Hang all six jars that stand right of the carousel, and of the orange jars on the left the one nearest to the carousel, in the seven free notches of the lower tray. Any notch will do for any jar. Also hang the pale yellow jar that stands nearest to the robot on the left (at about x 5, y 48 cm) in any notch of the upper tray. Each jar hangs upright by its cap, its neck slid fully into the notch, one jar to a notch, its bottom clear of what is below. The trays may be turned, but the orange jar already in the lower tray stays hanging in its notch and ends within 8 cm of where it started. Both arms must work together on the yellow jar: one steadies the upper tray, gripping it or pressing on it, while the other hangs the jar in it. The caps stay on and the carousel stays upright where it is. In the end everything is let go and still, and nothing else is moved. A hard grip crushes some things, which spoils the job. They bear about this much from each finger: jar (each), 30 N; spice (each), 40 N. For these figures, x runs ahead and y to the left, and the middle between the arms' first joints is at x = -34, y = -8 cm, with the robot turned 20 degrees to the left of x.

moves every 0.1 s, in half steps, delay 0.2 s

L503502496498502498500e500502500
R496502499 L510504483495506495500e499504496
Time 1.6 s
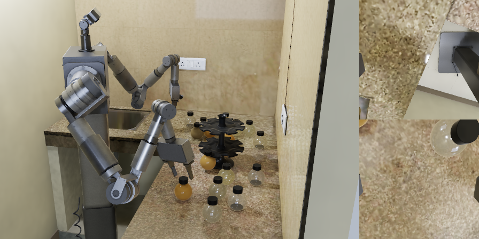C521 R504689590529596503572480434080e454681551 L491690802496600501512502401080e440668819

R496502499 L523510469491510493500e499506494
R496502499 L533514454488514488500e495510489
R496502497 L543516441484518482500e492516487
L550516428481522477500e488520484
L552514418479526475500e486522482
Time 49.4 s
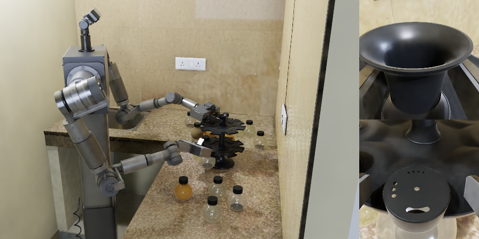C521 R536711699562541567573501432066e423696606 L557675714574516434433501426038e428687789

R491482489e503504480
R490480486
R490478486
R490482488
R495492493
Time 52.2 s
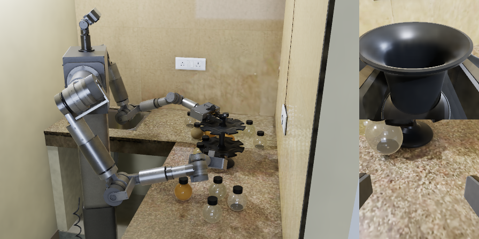C521 R540707645526552581595499470066e444692581 L557675714574516434433501426038e428687789

R513486423506486499500e542472461
R508490469e518488484
R503498492
hold
hold
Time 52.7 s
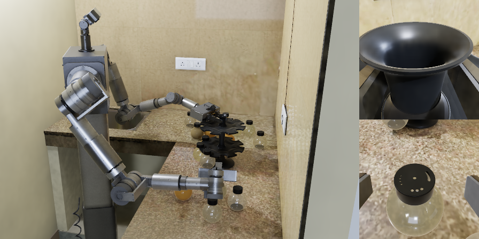C521 R542707624513551585599500485066e456685571 L557675714574516434433501426038e428687789

hold
R500514514e497504508
R500542542e490508525
R497548548e490510529
R496524528e494506515
R499504508
hold
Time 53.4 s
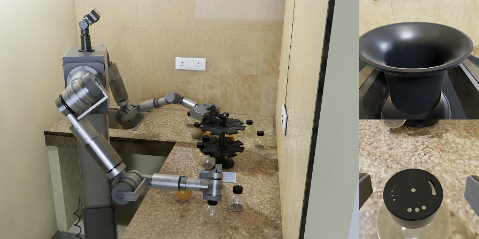C521 R543713631514550585599499485066e456686575 L557675714574516434433501426038e428687789

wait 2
R498504498500500500495
R497506495500500500495
R498504498500500500492
R500502500500500500492
R500500500500500500492
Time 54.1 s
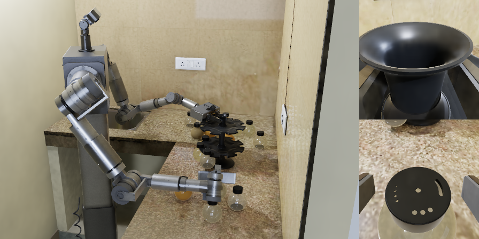C521 R543714631513550585599499485060e455686575 L557675714574516434433501426038e428687789

R500500500500500500492
R500500500500500500492
R500500500500500500492
R500500500500500500492
R500500500500500500492
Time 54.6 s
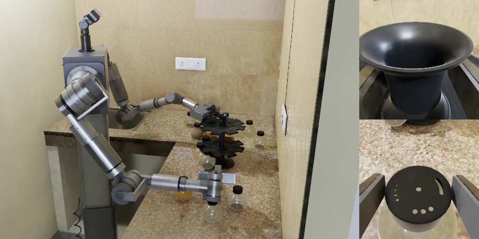C521 R543714631513550585599499485046e455686575 L557675714574516434433501426038e428687789

R500500500500500500492
R500500500500500500495
R500500500500500500495
R500500500500500500506
hold
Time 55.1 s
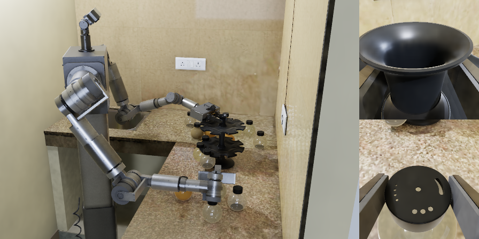C521 R543714631513550585599499485041e455686575 L557675714574516434433501426038e428687789

hold
R500488500
R500476500
R500472500
R500476500
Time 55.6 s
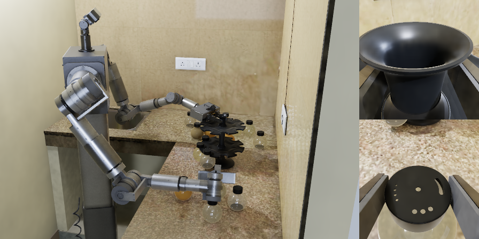C521 R542713631513551585599500485041e455686575 L557675714574516434433501426038e428687789

R502488498
R502496498
hold
hold
hold
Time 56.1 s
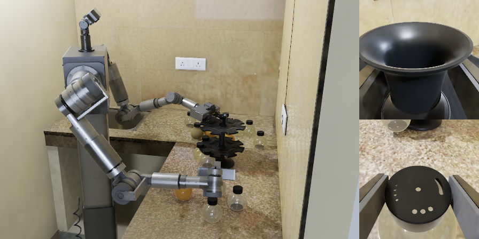C521 R542710631513551585599500485041e456686575 L557675714574516434433501426038e428687789

R512500528502500500500e508498515
R540504603506502499500e527490554
R561502686510502497500e545476597
R557496730508498497500e552464618
R538492719505496497500e547458610
R515488652503494496500e530468575
R499490564e511484534
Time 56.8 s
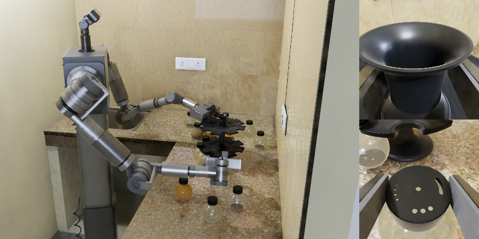C521 R554711662516546587598499482041e463682591 L557675714574516434433501426038e428687789

R500496514
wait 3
R495500507
R490500513
R492500517
R498500518
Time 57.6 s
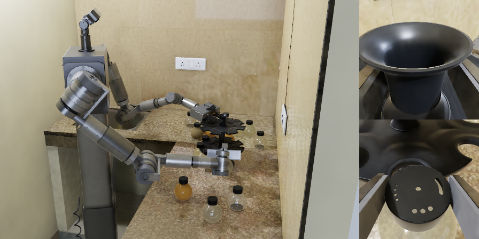C521 R555709682515545588599497485041e467677601 L557675714574516434433501426038e428687789

R499500518
R499498518
R498500516
R500502514
R500504514
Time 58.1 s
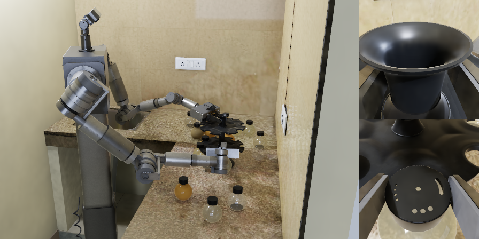C521 R555710686515545588599497485041e466677603 L557675714574516434433501426038e428687789

R500502514
R498504512
R499504510
R499502508
R499502506
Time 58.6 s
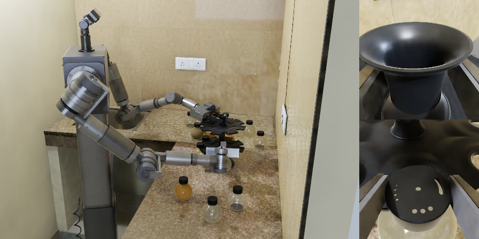C521 R555710689515545588599498485041e466677605 L557675714574516434433501426038e428687789

R494502503500504500500
R488500502500508500500
R483502504500510500500
R481504503500510500500
R479506503500510502500
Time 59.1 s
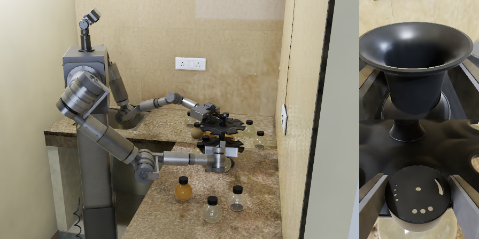C521 R554710690519545587598497481041e463679606 L557675714574516434433501426038e428687789

R481504503502510502500
R481502503502508500500
R481504503500510500500
R483502506500510502500
R481502507500508502500
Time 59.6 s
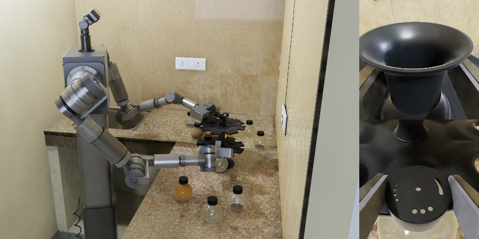C521 R550710691527545585596498471041e454684607 L557675714574516434433501426038e428687789

R483502506500510500500
R483502508502510500500
R481502507502510500500e469516494
R483502508500510502500e473514490
R483506506498508502500
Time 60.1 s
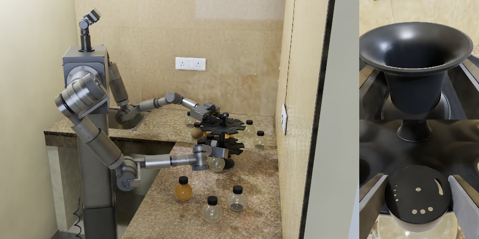C521 R546710692535545582592499462041e445688609 L557675714574516434433501426038e428687789

R485502506500508500500
R483502508502510500500
R482502510502510500500
R482502512500508502500e474510496
R482502510500508502500e479510491
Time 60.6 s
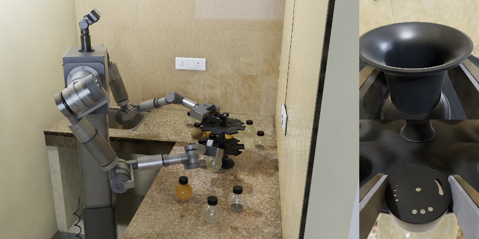C521 R543710693542545579588499453041e437691609 L557675714574516434433501426038e428687789

R485502508500510500500
R484502510500510500500
R484502512500508500500
R486500512502510502500e480506495
R491500509e494506485
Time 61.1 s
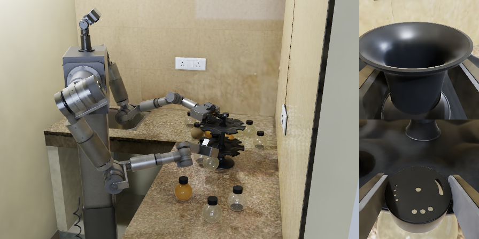C521 R540711695548545575584500446041e430693610 L557675714574516434433501426038e428687789

R491502505498502500500
R491502505498506500500
R491500507500506500500
R491500509502504500500e493504493
R493500509502506500500e496506487
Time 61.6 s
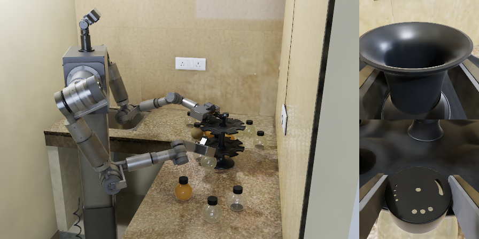C521 R538711697553545571580500440041e426694610 L557675714574516434433501426038e428687789

R491502507498506500500
R494502503
R495500505502502500500
R495500505502504498500e498504488
R493500505502504498500e498506484
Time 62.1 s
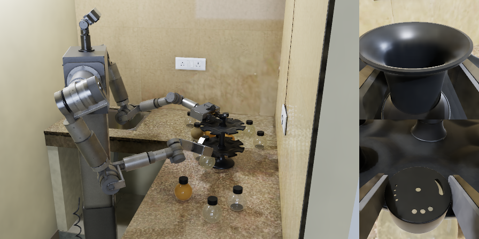C521 R536710699557545569577500437041e424694610 L557675714574516434433501426038e428687789

R493502505500502498500
R495502503500504500500
R495500503
R495500505e504504486
R497500504502502498500e504504482
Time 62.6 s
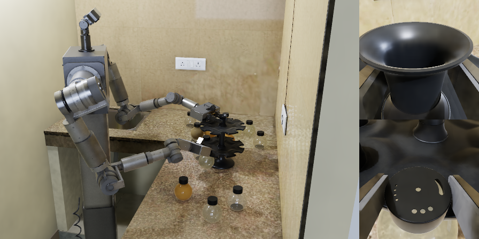C521 R535711700559543568575500434041e422695609 L557675714574516434433501426038e428687789

R496502501
R495502503500504498500
R495502505
R493502505502502500500e499502492
R497500504e506504487
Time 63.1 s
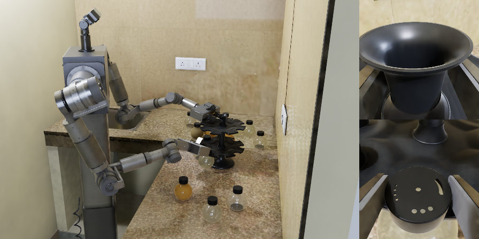C521 R535711701562542566573500432041e422695607 L557675714574516434433501426038e428687789

hold
R504500503500502498500
R504500503
Re510502487
Re510502485
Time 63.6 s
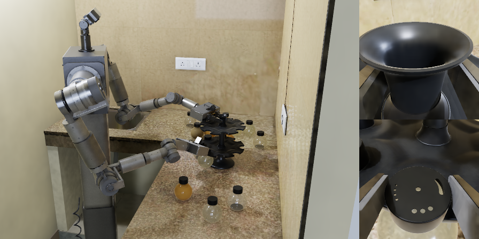C521 R534710702563541566572500431041e421696607 L557675714574516434433501426038e428687789

hold
hold
hold
hold
R500500500500500500525
R500500500500500500525
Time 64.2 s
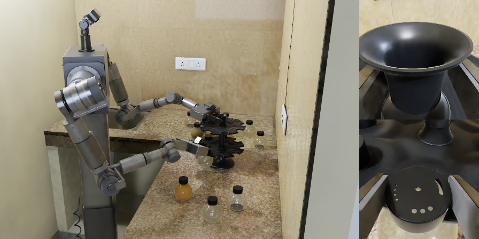C521 R533711703563541566572501431041e422696605 L557675714574516434433501426038e428687789

R500500500500500500509
hold
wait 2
R500496500
R500492500
R496484497
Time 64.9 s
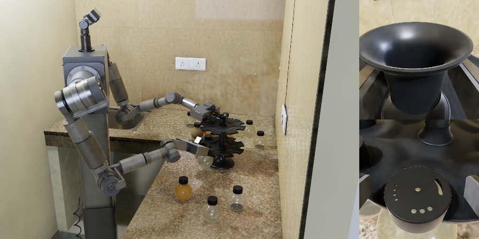C521 R533711703563541566572501431066e422696605 L557675714574516434433501426038e428687789

R491478493
R491480491e502504486
R491482491e502504482
R490480486
R488478486
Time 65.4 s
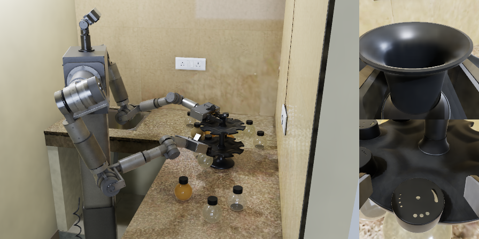C521 R532706701563541566572501431066e422696605 L557675714574516434433501426038e428687789

R490480488
R495490493
hold
hold
hold
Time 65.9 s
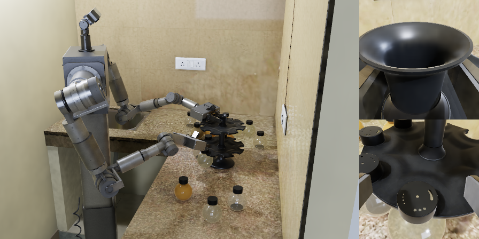C521 R530701699563540566572501431066e421697603 L557675714574516434433501426038e428687789

R501506494e501500496
R503516478497498504500e501502490
R504530454493496509500e504502486
R504538432490494513500e505502480
R502542413488490514500e506502473
R496540400490486515500e509502467
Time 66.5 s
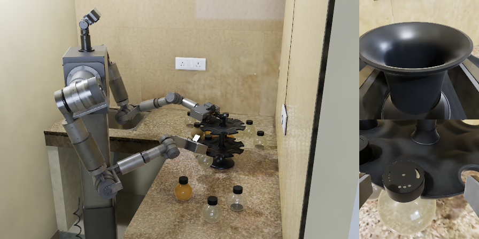C521 R530706692559546566574501433066e421697600 L557675714574516434433501426038e428687789

R487532389492484515500e507502463
R478524382494482513500e508502459
R470508381497478510500e508500457
R464494382499474506500e508500457
R460480385502474500500e508498455
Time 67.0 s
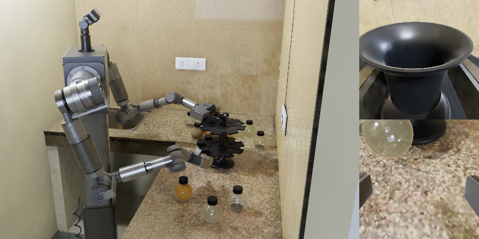C521 R525714665540558571584507447066e423697591 L557675714574516434433501426038e428687789

R455468389505474497500e506498454
R452462394507474493500e506496456
R455460405507476491500e506496460
R455464417505478491500e505496466
R461466430504482488500e502496470
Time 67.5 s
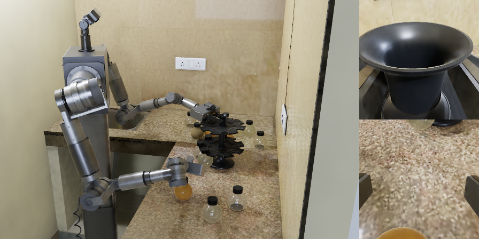C521 R512707637520554581596506472066e425697581 L557675714574516434433501426038e428687789

R471474449503488490500e501498478
R482486471503494496500e500498488
R495494489e501500494
hold
hold
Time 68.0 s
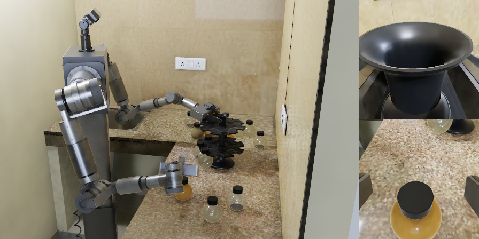C521 R504701624514550585599500484066e425696575 L557675714574516434433501426038e428687789

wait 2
R502526512e489502507
R501578535e469506522
R494592540e462508525
R491546523e480504515
R493510505
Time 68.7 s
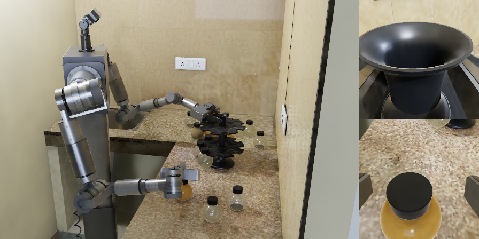C521 R505710627515551585599499484066e422697576 L557675714574516434433501426038e428687789

hold
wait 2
R501498504500500500495
R501498506500500500495
R501498504500500498492
R500500502500500500492
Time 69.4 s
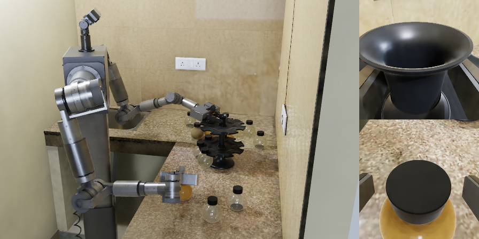C521 R504714629514551585599500484063e420697578 L557675714574516434433501426038e428687789

R498500500500500500492
R500500500500498500492
R500500500500500500492
R500500500500500500492
R500500500500500500492
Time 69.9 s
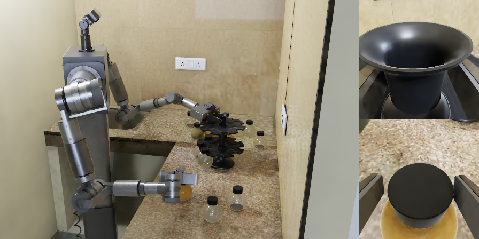C521 R504714629514550585599500484048e420697578 L557675714574516434433501426038e428687789

R500500500500500500492
R498500500500500500492
R500500500500500500495
R500500500500500500495
R502500500500500500506
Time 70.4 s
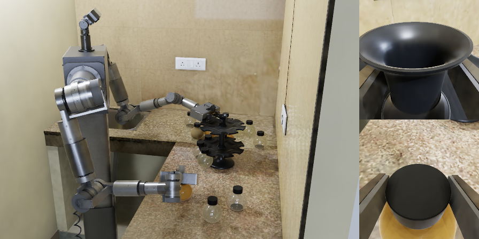C521 R504713629514550585599500484040e420697578 L557675714574516434433501426038e428687789

hold
hold
R500488500
R500476500
R500472500
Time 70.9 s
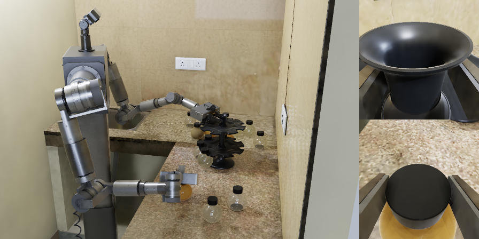C521 R504713629514551585599500484040e420697578 L557675714574516434433501426038e428687789

R502476500
R502488500
hold
hold
hold
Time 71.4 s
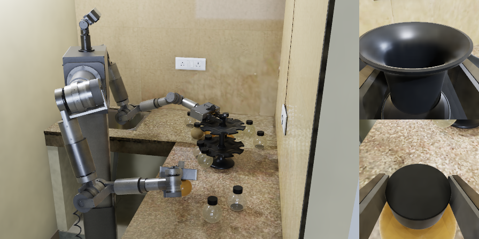C521 R504709630513551585599500484040e422697579 L557675714574516434433501426038e428687789

R509500507e508500503
R534500529504500499500e526498514
R567500556510502499500e549494525
R593498584512502500500e569488538
R604498606510500499500e584480546
R608496620508498499500e594472550
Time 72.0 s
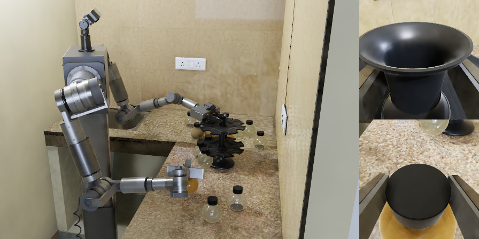C521 R514709637515547587598501483040e429696582 L557675714574516434433501426038e428687789

R608494626505498497500e596464552
R594494624e590460551
R581496616498496498500e582456548
R565498596496496497500e571458540
R547496571495498495500e552466530
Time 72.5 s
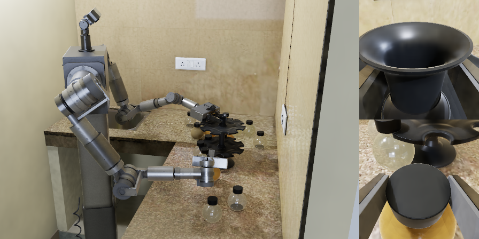C521 R541710668516543589598500483040e450689594 L557675714574516434433501426038e428687789

R526498544e530478518
R510498518e513490508
R501498504
hold
hold
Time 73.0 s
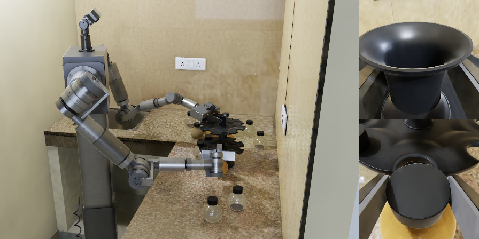C521 R549710681516545588599498484040e460682600 L557675714574516434433501426038e428687789

hold
R499500510
R498502518
R499500520
R501498520
R501498518
R502498516
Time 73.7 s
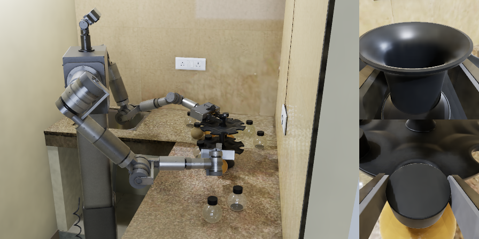C521 R549710684516545588599498484040e460682601 L557675714574516434433501426038e428687789

R502500514
R502502514
R502502512
R502502512
R501504510
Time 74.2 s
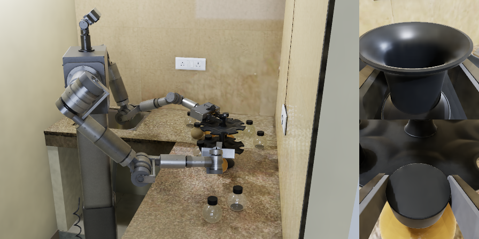C521 R550710688516545588599498484040e461681603 L557675714574516434433501426038e428687789

R501504510
R501504508
R499504504
R494502503500504500500
R487500504500508500500
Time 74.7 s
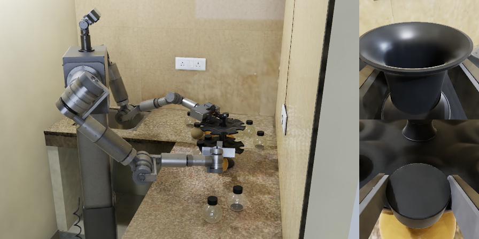C521 R551710690516545588599497484040e461680605 L557675714574516434433501426038e428687789

R481502505500510502500
R481504505500512502500
R481504505500512500500
R481504507500510500500
R481504507500510502500
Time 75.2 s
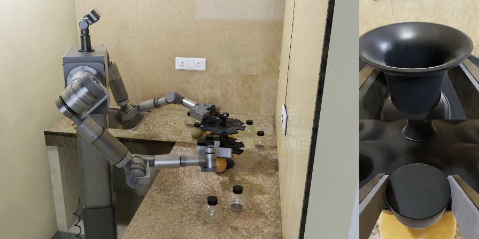C521 R548710691524545586597498475040e454684606 L557675714574516434433501426038e428687789

R481502507502510500500
R481502509502510500500
R481502509500510502500
R482502510500510500500e468514496
R482500510500510500500e469514494
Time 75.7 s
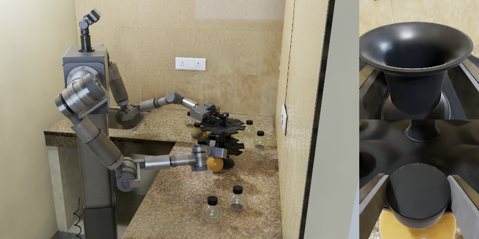C521 R544710692532545584594499465040e444689608 L557675714574516434433501426038e428687789

R481504507500510502500
R482502510500512500500
R484502512500512500500
R482502512500510502500e472510498
R482500512502510502500e475510492
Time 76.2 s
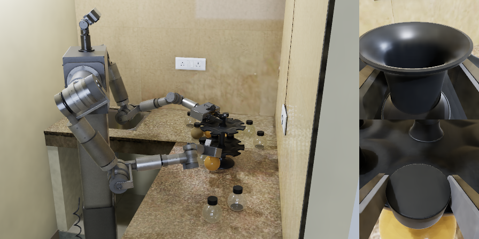C521 R541710694541544579589499454040e435692609 L558675714574516434433501426038e428687789

R484502510500510500500
R486502510500510500500
R484500512500510500500
R484502514500510500500e476506499
R486500516502510502500e481506493
